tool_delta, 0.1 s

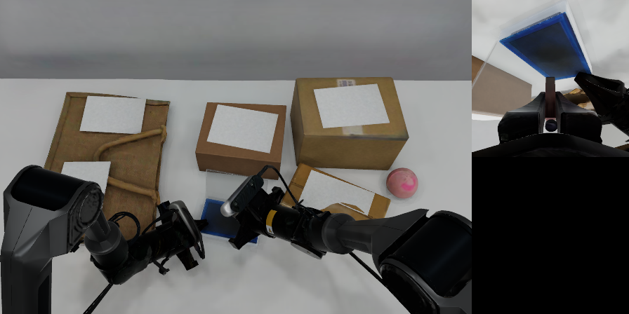R -12 782 338, -56 68 48, -63 2 -77, 10. L -90 839 330, 61 57 55, -44 -34 83, 0. Camera 868, -2 86 51, 100 2 0

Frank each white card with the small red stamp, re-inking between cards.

R505512521497500499490 L512494501502505500500
